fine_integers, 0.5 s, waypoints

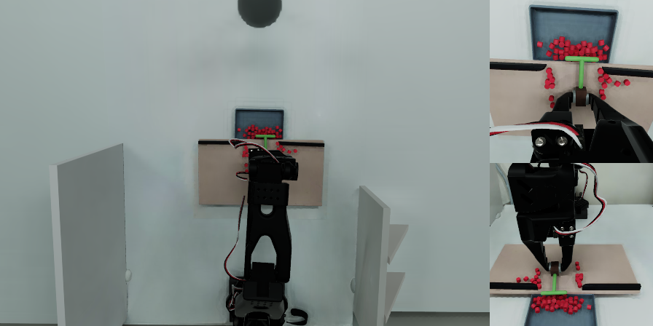R 243 -6 16, -8 2 -100, 3 -100 -2, 11. Camera 350 -1 695, -16 3 -99, -1 -100 -3
24312,-619,1605,-31173,-422,1320,1093

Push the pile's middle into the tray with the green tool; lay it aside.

24124,-1826,3425,-31228,-1,542,0
